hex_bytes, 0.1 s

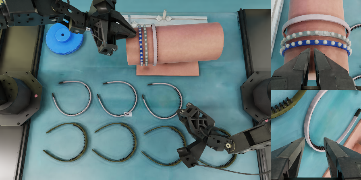R 144 647 85, -45 76 47, -54 -65 53, 26. L -20 479 302, 84 54 4, 5 1 -100, 0. Camera 690, -2 96 26, 100 2 0

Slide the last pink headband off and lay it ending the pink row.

80080080080080080090C8007FC800800800800FFF
